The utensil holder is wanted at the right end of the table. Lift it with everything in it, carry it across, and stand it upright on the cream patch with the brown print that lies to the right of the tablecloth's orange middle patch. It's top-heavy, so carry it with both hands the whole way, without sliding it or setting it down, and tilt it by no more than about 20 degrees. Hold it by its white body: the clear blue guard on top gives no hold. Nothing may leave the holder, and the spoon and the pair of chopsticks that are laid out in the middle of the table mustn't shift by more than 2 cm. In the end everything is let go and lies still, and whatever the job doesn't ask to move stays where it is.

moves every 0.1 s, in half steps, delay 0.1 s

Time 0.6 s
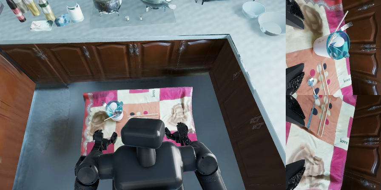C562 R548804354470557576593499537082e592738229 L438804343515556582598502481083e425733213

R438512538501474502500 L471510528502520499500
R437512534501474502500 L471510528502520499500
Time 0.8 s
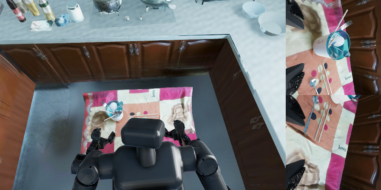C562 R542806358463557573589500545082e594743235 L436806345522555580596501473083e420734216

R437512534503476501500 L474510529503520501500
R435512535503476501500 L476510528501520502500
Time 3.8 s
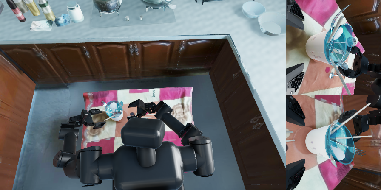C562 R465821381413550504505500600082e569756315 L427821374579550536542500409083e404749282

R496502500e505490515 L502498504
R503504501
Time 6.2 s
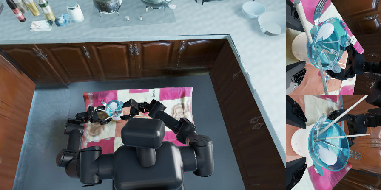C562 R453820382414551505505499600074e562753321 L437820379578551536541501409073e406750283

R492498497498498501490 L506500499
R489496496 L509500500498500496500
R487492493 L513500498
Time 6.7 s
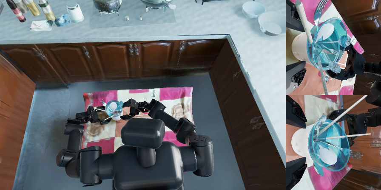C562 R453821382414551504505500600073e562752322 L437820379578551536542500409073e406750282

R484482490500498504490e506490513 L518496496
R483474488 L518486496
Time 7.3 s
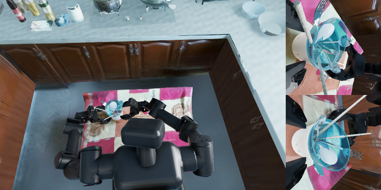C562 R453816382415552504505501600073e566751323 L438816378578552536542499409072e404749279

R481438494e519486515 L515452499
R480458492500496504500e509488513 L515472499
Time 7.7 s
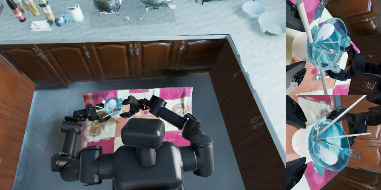C562 R453809382415552505506501600073e570749325 L438809379578551536542500409072e401748276

R481482489500496504500 L514496497
R479480490500496504500 L514494497
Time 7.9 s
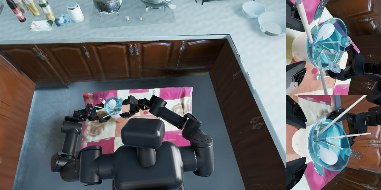C562 R453809382415552504505501600073e570749325 L438809379578551536542500409072e401748276

R479480490501496506500 L514496497
R479480490501498506500 L514494497
R479480490 L514494497
R481480489 L516494496
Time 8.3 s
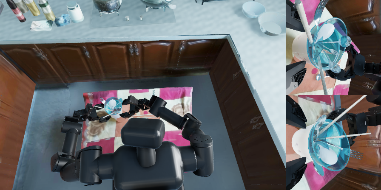C562 R453809382415552505506501600073e570749325 L437809379578551536542500409072e401747276

R482482491500496504500 L516496496
R482482491500496504500 L516496496
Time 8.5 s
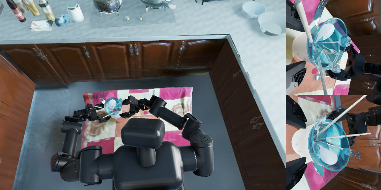C562 R453809382415552505506501600073e570749325 L437809379578552536542500409072e401747276

R482482491500496504500 L517496498
R482482491 L517496498
R482482491 L516496496
R488480490 L523494497
R496480491 L530492498
R513478491 L548490498501506497500
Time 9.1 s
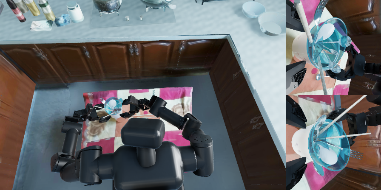C562 R454809382415552505505500600073e570749325 L438809379578552536542500409072e401748276

R529478490500500504500 L564490497501506497500
R543478487 L579490496503506496500
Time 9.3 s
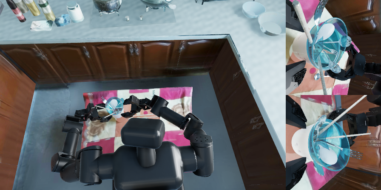C562 R458808383415552505506500600073e574749325 L441808379578552536542500409072e401748276

R549478487498500505500 L585488495503506496500
R554480487498500505500 L589488495500508496500
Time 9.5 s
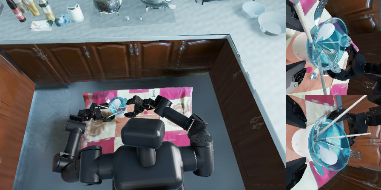C562 R464808382415552506507500600073e579749323 L448807379578551535541500409071e403749275

R553480489501500506500 L589488495500508496500
R553482489501500506500 L589488498501508497500
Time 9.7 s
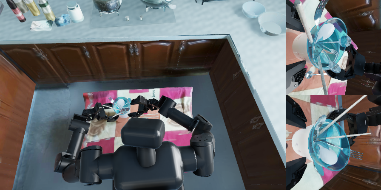C562 R471808382415552507508500600073e585748321 L455807379579551534540500408071e404750275

R553482489 L589488498501506497500
R553484489500500504500 L590490497503506496500
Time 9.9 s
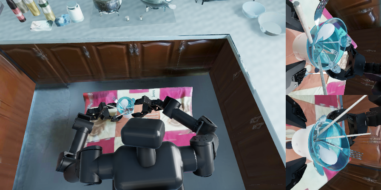C562 R478807382415552508509500600073e591747319 L462807379579552533538500408071e406751276

R553484489500502504500 L590490497503508496500
R553484489 L590488497501508497500
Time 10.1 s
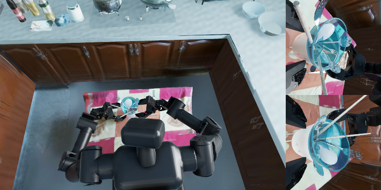C562 R485808382415552509510500599073e596746317 L469807379579552532537500407071e408753276

R552484492501500506500 L589486498501506497500
R552484492 L590486497502506495500
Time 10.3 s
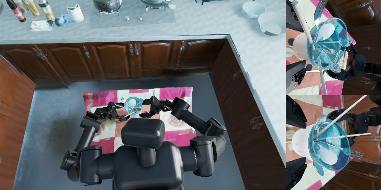C562 R492807382415552510512500599073e601745314 L476807379580552531536500407071e410754277

R554488491498500505500 L590488497502508495500
R554488491498502505500 L590488497503508496500
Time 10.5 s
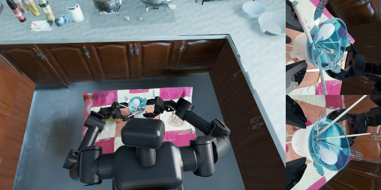C562 R499807382415552511512500599073e605743312 L483807379580552530535500406071e413756278

R554486491e531492469 L590486497503506496500
R554486491500500504500e529490470 L591486495500506496500
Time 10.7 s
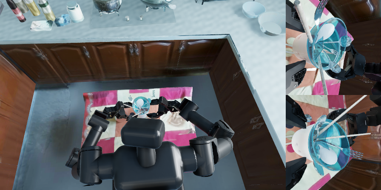C562 R507807382415552512514500599073e608741310 L490807379580552529534500406071e416757280

R554488491 L589486495500508496500
R554488491500500504500 L590484497503508496500
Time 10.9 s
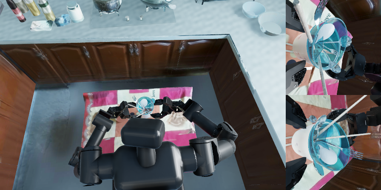C562 R514807381415552512515500599073e612740307 L497807379581552528533499406071e419758281

R554490491500502504500 L592484496503506496500
R554490491 L592486496502506495500
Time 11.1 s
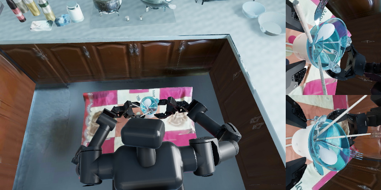C562 R521807381416552514516500599073e615738305 L504807380581552527532500405071e423759283

R555490493500500504500 L592484496502508495500
R555492493 L592484496500508496500
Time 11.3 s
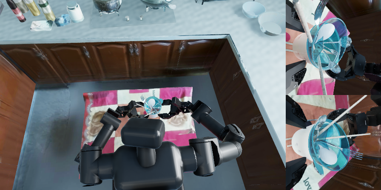C562 R528807381416552515517500599073e617736303 L511807380581552527531500405071e426760285

R555492490500500504500 L591484495500508496500
R555492490500502504500 L591482495503506496500
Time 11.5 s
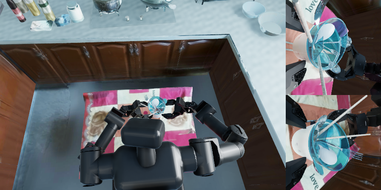C562 R535807381416552515518500598073e620734302 L519807380582552525530499405071e430761287

R554492491 L591482495503506496500
R555494493500500504500e509496482 L592482496502506495500e530494537
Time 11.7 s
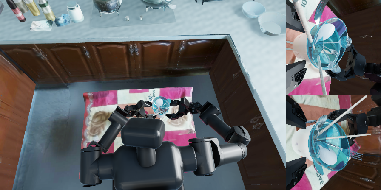C562 R542807381416552517519500598073e622732300 L526807380582552525529500404071e434761290

R555494493500500504500e506498481 L592482496502508495500e526490543
R555496493500502504500 L591484495501508497500
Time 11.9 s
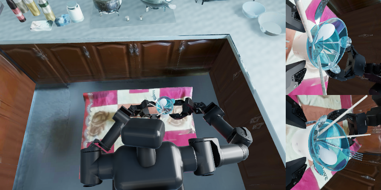C562 R549807381416552518520500598073e623731298 L533807380582552524528500404071e437761293

R556496492 L593484494501508497500
R555506493 L591490495502508495500
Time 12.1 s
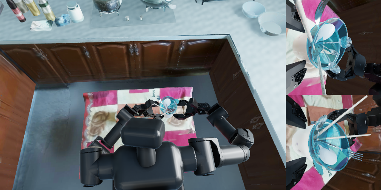C562 R556807381416552519522500598073e624730297 L540807380582552523527500404071e440760296

R553512494500500504500 L589498495502506495500e539486538
R524508495 L562494494502504495500e514486533
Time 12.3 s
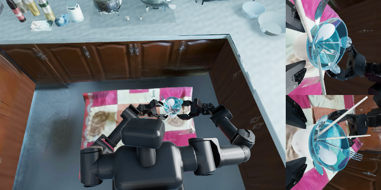C562 R563809381417552519522500598072e624730297 L547808380583552521526499403071e444760299

R513514494 L551498495503506496500
R511522495 L549506495503506496500
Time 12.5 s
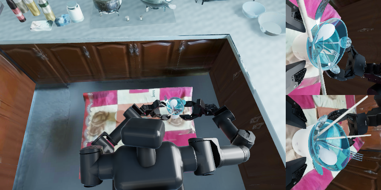C562 R567810380417552520523500597072e623731297 L551810380583552521525499403071e446758301

R515524495502498504500 L553508494502506495500
R501510497 L538494496502504495500e510488524
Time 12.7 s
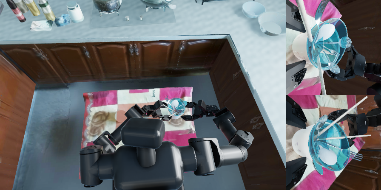C562 R570813380416551520524500597072e622733297 L554813380583552520524499403071e448758303

R492512497 L530496496e499486525
R486514498 L523498497503504496500
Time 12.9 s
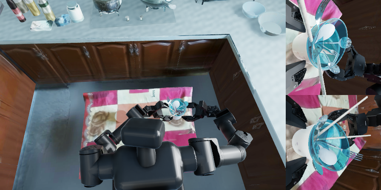C562 R572815380417551521524500597072e620735298 L556815380583552520524499403071e449757305

R484516495 L522502495503504496500
R487512496 L525498496502504495500
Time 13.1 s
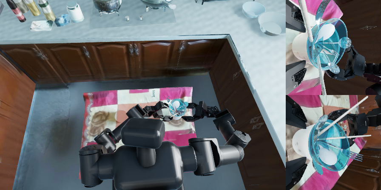C562 R572817380417551521524500597072e619736299 L556817380583552520524499403071e449756306

R487510496 L523496497502504495500
R485506496 L522492495e500490518
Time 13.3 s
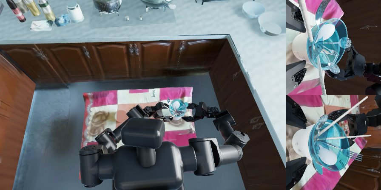C562 R573819380417551521524500597072e617737299 L556818380583552520524499403071e449756306

R482506496 L521492496e496488520
R480508496 L519492497
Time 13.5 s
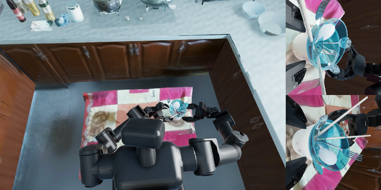C562 R573820380417551521524500597072e616738300 L557819380583552520524499403071e449755308

R480508496 L518492496
R481506494 L520488495
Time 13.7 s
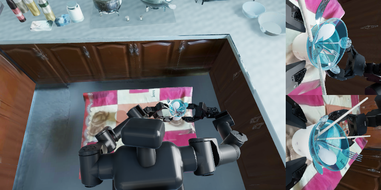C562 R573820380416551521524499597072e615739300 L556820380583552520523499403071e449755309

R483504493 L519488493
R483502493 L519488493
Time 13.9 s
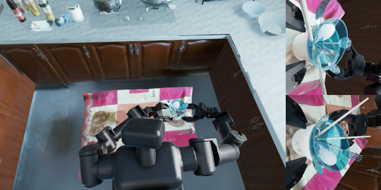C562 R573821381416550521524499597072e615740301 L556820380583552520523500403071e449755309

R483502493 L519486493
R483502493 L519486493
R483502493 L519486493
R483502493 L519488493
R483502493 L519486493
R483502493 L519486493
R483502493 L519486493
R483502493 L519486493
R483502493 L519486493
R483502493 L519486493
R491502496498498501500 L509492496501502497500
R499500498500500500500 L501498497500500500500
R511500495500500500514 L488496495500500500514
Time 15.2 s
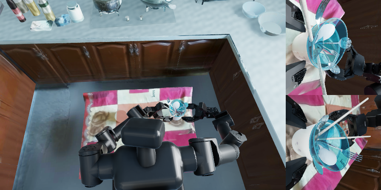C562 R573821381416550521524499597072e615740301 L556820380583552520523500403071e449755309

R523498493500500500510 L478494491499500498511
R540484491500500500509 L463484489500500500510e448496499
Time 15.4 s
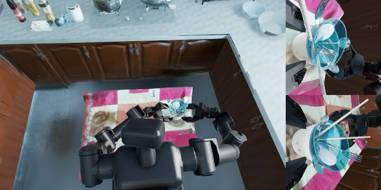C562 R573820380416550521524499597074e615739301 L556819380584551520523500403074e447755308

R551470490500500500506 L448476490498500501505e432494498
R559452488 L445454492
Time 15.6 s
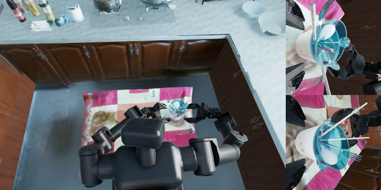C562 R577818379416550521523499597080e616738300 L552817378584551519523499403081e442755308

R556440487 L445442492
R546446488 L454446494
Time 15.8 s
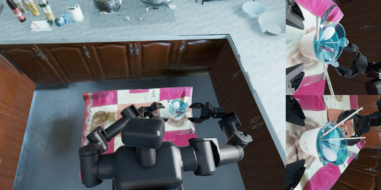C562 R583813378416550521524499597082e620735298 L547812377584551519522499403082e435754307

R533458490 L463458494
R516480492 L479480497
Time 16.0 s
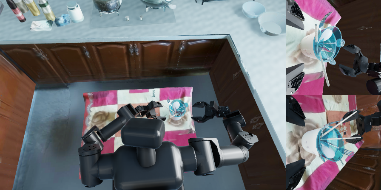C562 R587808377416550521524499597082e623731297 L543807376584551519522499403082e430753306

R509492496 L489496501
L496504500
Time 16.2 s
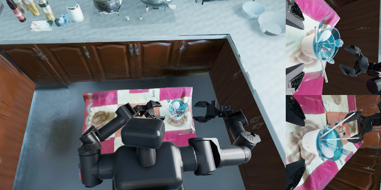C562 R588806377416550521523499597082e625729296 L541804376584551519522499403082e428753306

R504500500 L496504500
R505500502 L496504500
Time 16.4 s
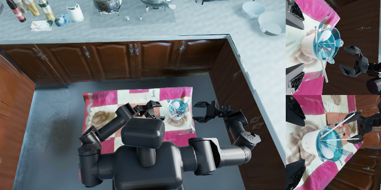C562 R588806376416550520523499597082e625729296 L541805376584551519522499403082e428753306

R504500500 L496504500
L498502501
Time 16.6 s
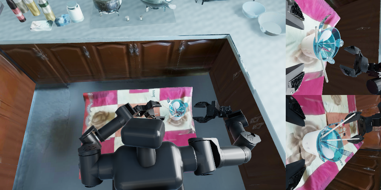C562 R588806376416550520523499597082e625729296 L541805376584551519523499403082e428753306

L498502501
hold
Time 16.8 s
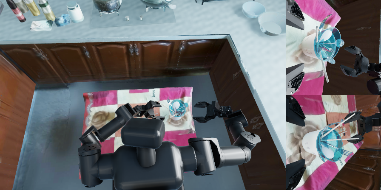C562 R588806376416550521523499597082e625729296 L541805376584551519523499403082e428753306

hold
hold
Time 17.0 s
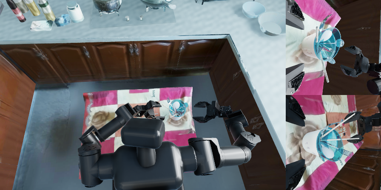C562 R589806376416550521523499597082e625729296 L541805376584551519523499403082e428753306

hold
hold
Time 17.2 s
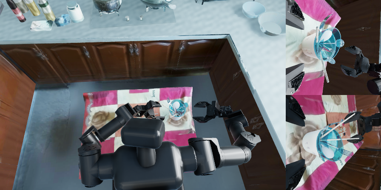C562 R589806376416550521523499597082e625729296 L541805376584551519523499403082e428753306

hold
hold
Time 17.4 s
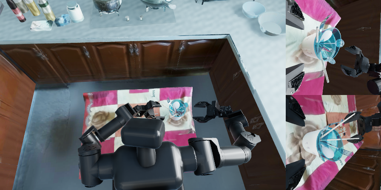C562 R589806376416550521523499597082e625729296 L541805376584551519523499403082e428753306

hold
hold
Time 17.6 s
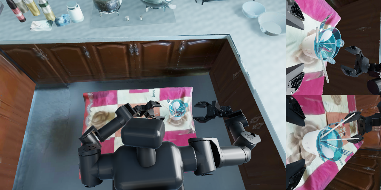C562 R589806376416550521523499597082e625729296 L541805376584551519523499403082e428753306

hold
hold
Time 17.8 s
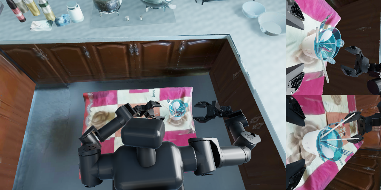C562 R589806376416550521523499597082e625729296 L541805376584551519523499403082e428753306

done
